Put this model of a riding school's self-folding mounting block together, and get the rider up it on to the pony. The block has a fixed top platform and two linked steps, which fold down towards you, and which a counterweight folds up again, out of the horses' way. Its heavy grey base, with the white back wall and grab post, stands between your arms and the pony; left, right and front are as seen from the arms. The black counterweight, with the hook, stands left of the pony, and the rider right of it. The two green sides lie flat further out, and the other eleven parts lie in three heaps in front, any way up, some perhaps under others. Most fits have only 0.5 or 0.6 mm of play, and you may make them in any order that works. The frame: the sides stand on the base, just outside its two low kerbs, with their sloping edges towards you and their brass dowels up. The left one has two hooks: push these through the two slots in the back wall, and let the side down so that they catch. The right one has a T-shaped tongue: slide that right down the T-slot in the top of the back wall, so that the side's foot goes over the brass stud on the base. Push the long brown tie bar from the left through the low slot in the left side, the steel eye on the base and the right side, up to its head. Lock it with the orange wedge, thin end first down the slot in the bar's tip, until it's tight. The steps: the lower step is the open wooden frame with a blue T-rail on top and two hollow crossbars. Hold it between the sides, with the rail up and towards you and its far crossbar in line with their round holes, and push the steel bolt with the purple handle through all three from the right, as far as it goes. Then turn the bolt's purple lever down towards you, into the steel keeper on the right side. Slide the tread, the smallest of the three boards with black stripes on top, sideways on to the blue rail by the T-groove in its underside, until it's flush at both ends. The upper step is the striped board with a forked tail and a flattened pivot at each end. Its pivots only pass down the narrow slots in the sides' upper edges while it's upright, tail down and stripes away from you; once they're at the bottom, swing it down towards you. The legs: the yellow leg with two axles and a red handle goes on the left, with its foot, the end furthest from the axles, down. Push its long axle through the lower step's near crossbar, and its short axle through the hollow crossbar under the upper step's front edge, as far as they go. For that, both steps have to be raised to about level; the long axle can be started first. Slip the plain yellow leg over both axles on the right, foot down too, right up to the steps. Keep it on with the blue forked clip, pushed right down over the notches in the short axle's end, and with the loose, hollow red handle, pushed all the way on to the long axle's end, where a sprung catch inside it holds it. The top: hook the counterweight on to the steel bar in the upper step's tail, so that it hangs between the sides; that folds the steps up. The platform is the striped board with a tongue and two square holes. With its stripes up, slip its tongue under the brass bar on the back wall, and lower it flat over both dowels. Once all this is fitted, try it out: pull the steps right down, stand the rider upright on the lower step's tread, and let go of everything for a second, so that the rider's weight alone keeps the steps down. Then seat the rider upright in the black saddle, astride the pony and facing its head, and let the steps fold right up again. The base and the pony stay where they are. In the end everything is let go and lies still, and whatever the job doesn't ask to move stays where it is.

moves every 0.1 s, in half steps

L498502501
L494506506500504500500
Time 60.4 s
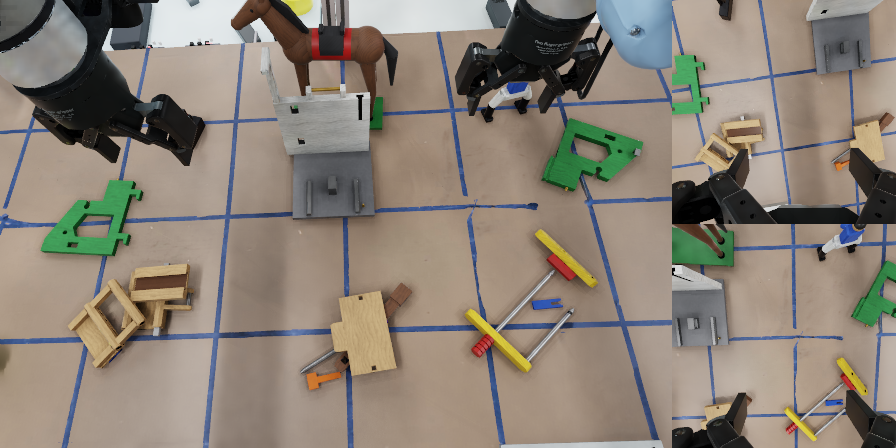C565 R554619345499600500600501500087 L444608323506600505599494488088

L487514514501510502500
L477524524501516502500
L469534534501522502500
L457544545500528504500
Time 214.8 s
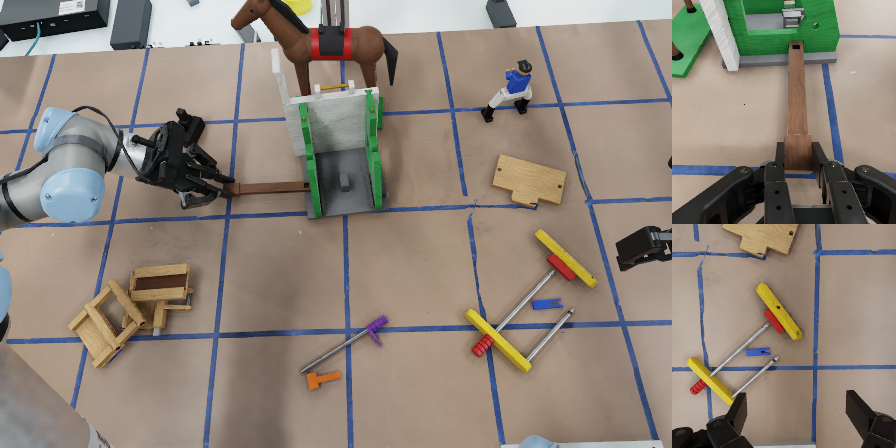C565 R605646299500600500600500502087 L442688357570571503505499400026

L518502499
L518502499
L518502499
L516502500
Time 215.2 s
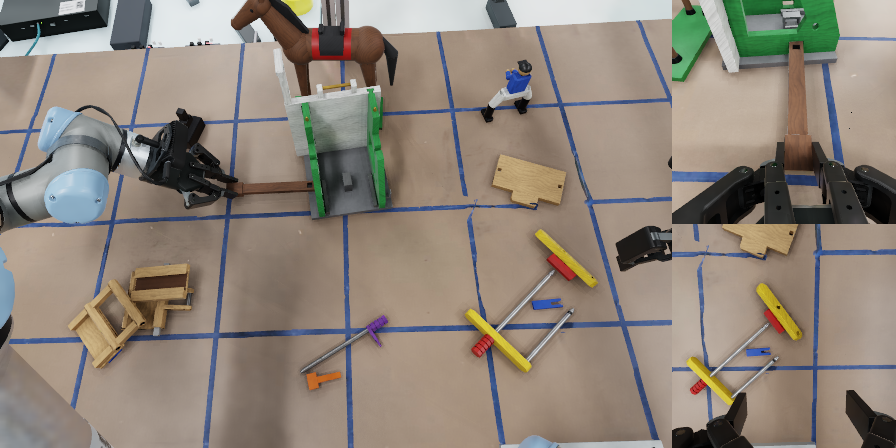C565 R605646299500600500600500502087 L444688357570571503505500400026

L516502500
L513502499
L513502499
L513502499
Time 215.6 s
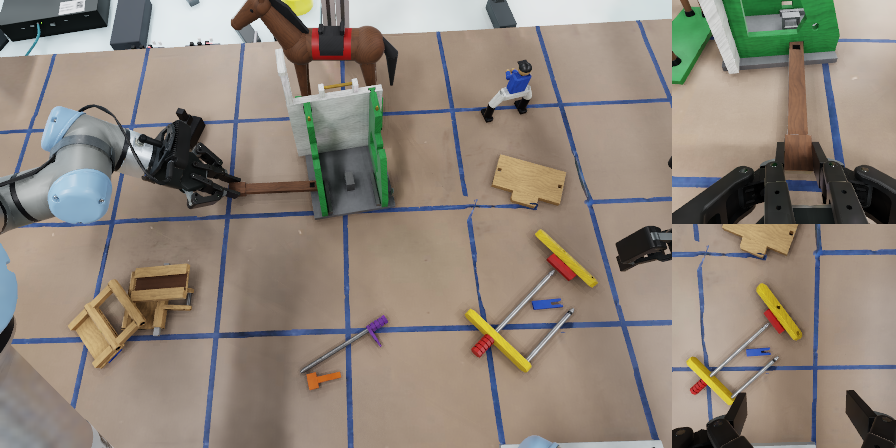C565 R605646299500600500600500502087 L445688357570571503505500400026

L513502499
L512502498
L511502499
L511502499
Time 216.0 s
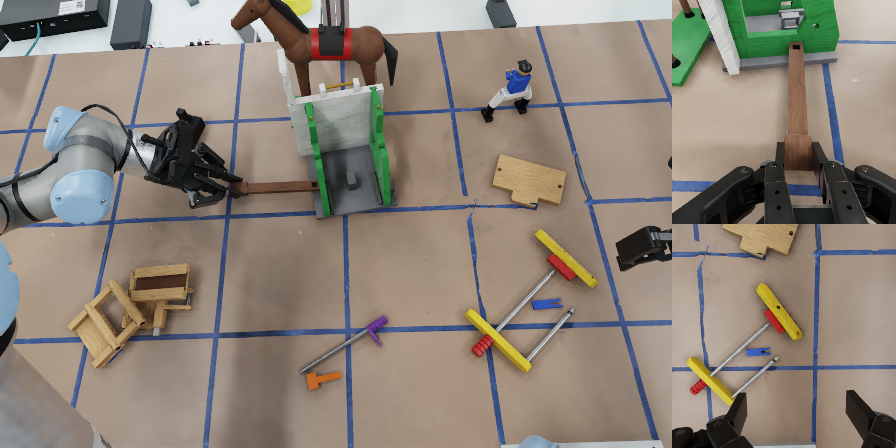C565 R605646299500600500600500502087 L446688357570571503505500400026

L513502499
L513502499
L513502499
L513502499
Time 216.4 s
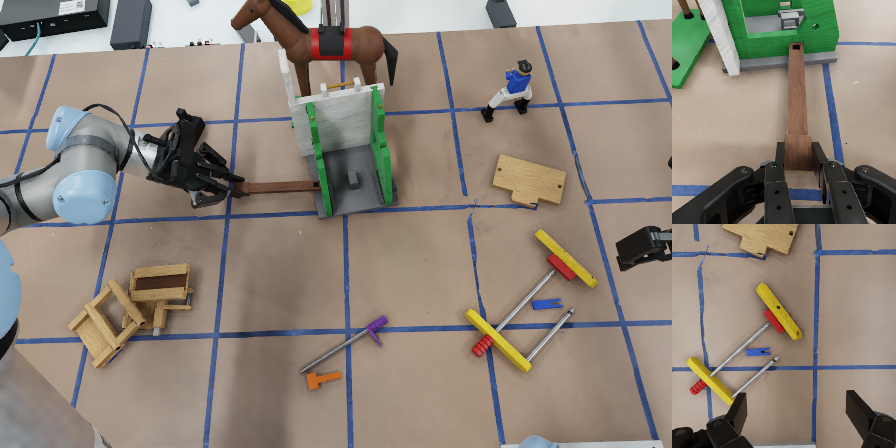C565 R605646299500600500600500502087 L447688358570571503505500400026

L511502499
L508502498
L506502499
L504502500
L503502498
L503502498
L503502498
L503502498
L503502498
L503502498
L504502500
L504502500
L504502500
L502502499
L499502498
L495502498
L493502499
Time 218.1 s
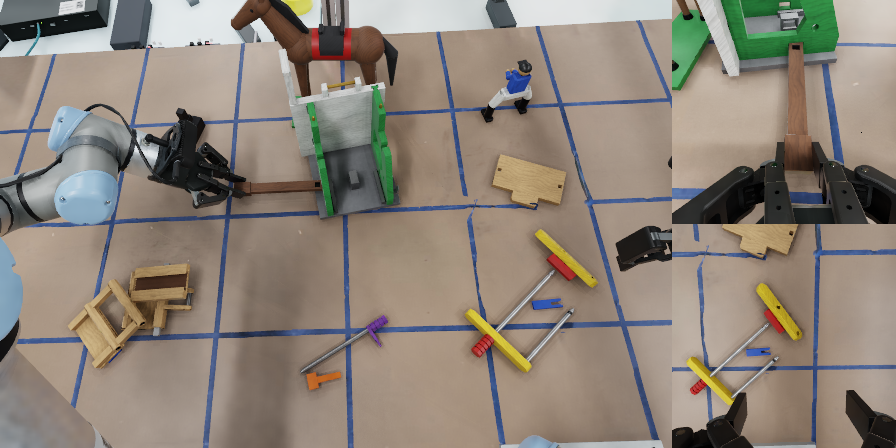C565 R605646299500600500600500502087 L448688357570571503505499400026

L490502499
L488502500
L488502500
L487502501
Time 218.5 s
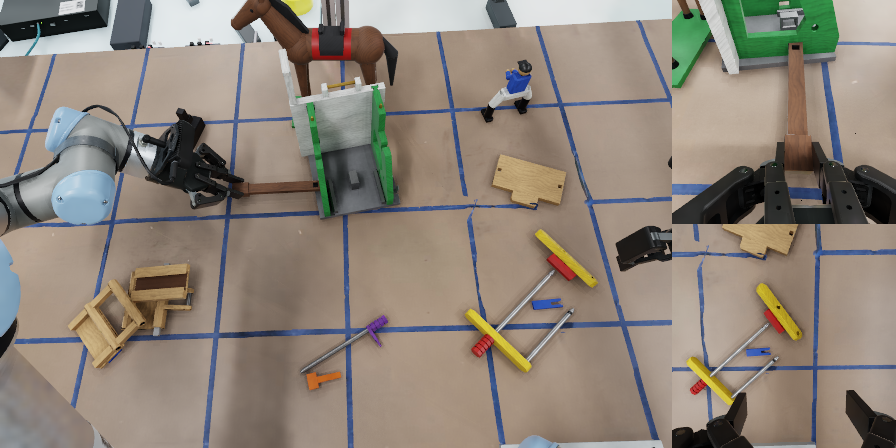C565 R605646299500600500600500502087 L447688357570571503505499400026

L484502500
L480502502
L473500501
L464500502
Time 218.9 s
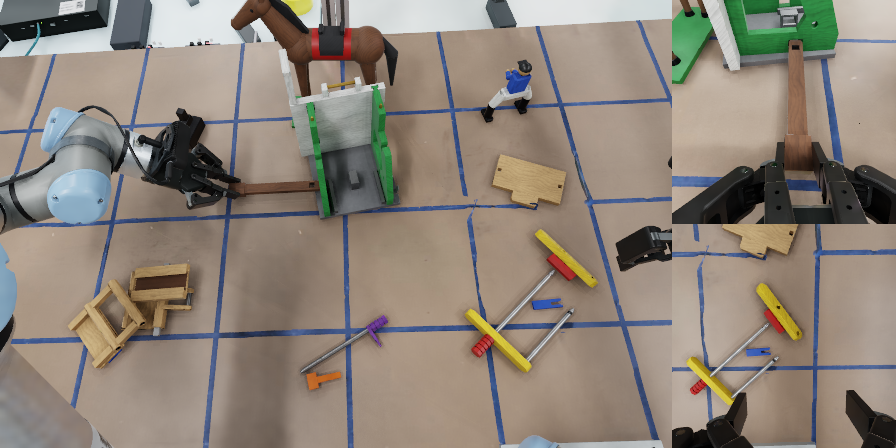C565 R605646299500600500600500502087 L445688357570571503505499400026

L457500501
L454500501
L459498500
L462498501
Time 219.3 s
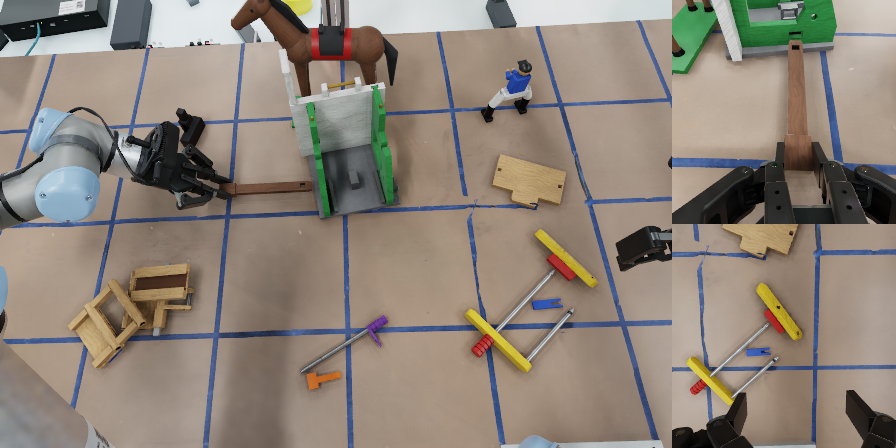C565 R605646299500600500600500502087 L440688357570571503505499400026

L464498502
L464498502
L467498503
L469498502
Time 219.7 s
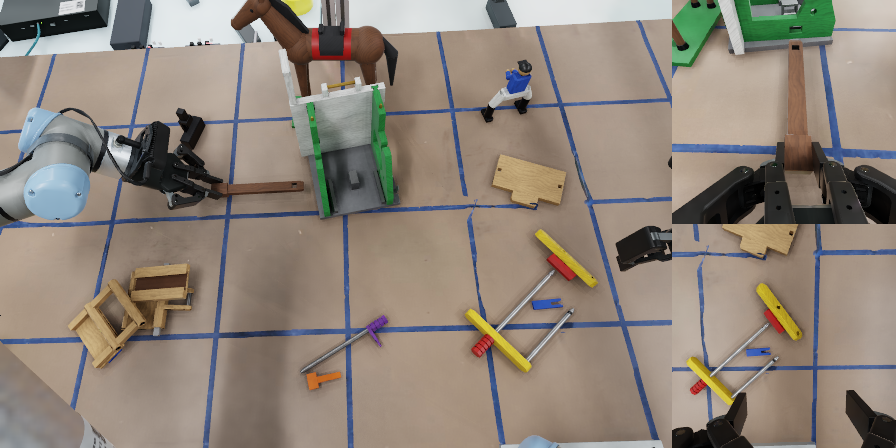C565 R605646299500600500600500502087 L436688357570571503505499400026

L471498502
L473500501
L476500502
L478500501
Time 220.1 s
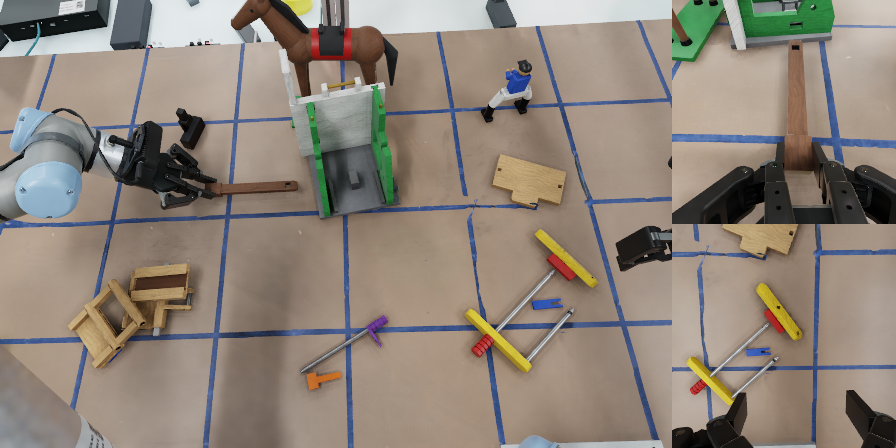C565 R605646299500600500600500502087 L433688357570571503505499400026

L482500501
L484500500
L487500501
L487500501
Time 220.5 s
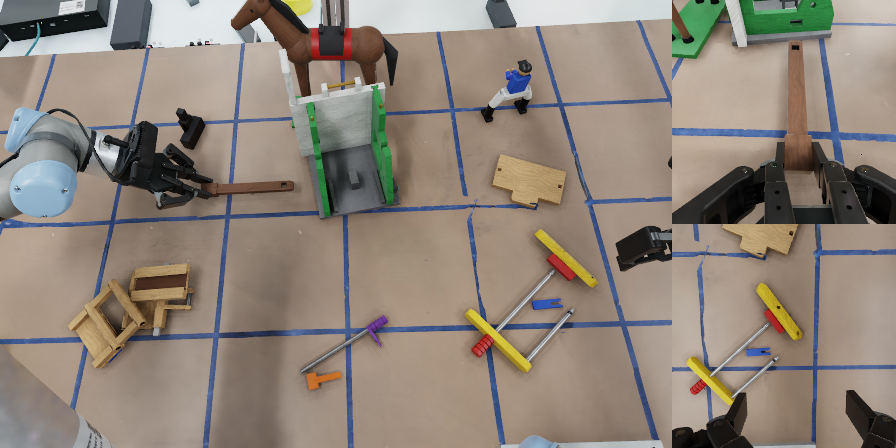C565 R605646299500600500600500502087 L431688357570571503505499400026

L487500501
L487500501
L488500500
L489500501
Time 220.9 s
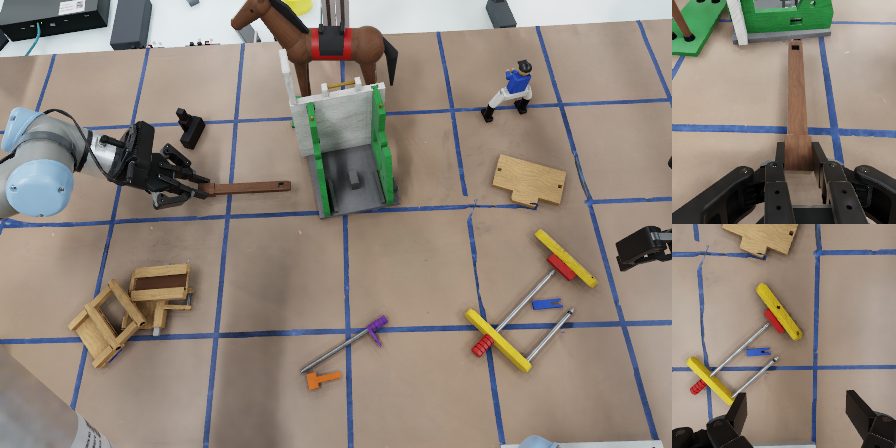C565 R605646299500600500600500502087 L429687357570571503505499400026

L489500501
L489500501
L489502501
L491502500
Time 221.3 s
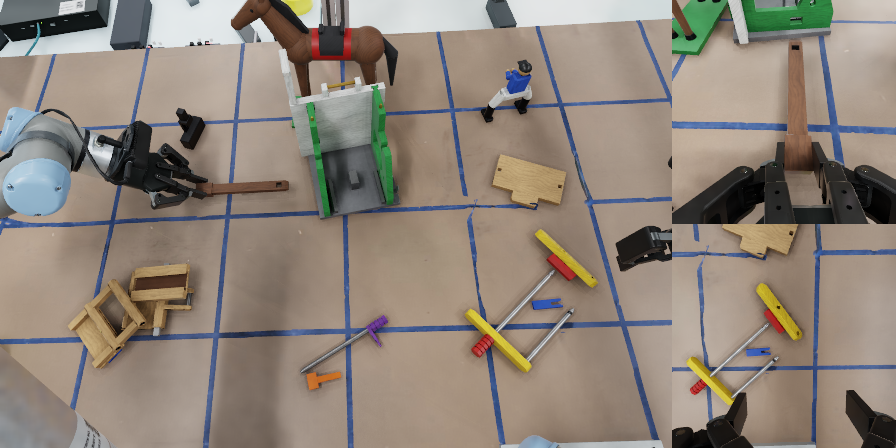C565 R605646299500600500600500502087 L428687357570571503505499400026

L491502500
L491502500
L491502500
L491502500
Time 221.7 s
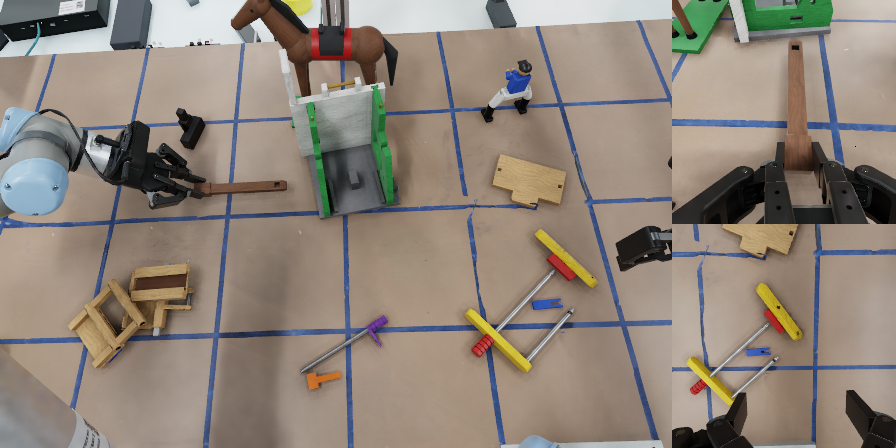C565 R605646299500600500600500502087 L427687358570571503505499400026

L491502500
L493502499
L496502500
hold
